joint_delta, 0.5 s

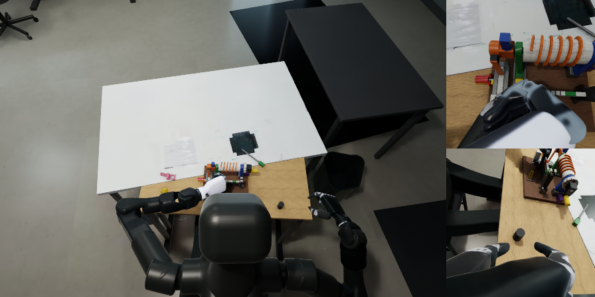R joints 10 -45 -37 -38 -3 20 51, 297 -348 196, 24 70 -68, 96 -5 29, 32, tips -22 104 165, -24 155 181, -27 98 112, -47 103 114, -64 103 107. L joints -57 45 -75 -20 92 -1 -15, 453 47 106, 61 2 -79, 1 -100 -2, 8, tips 47 116 156, 48 150 160, 42 111 103, 62 113 95, 77 117 89. Camera -90 27 1272, 52 -1 -85, -1 -100 0

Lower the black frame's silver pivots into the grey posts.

R500502503500498499499504t500500500i500500500m500500500 L562496475473659557476492i500501500
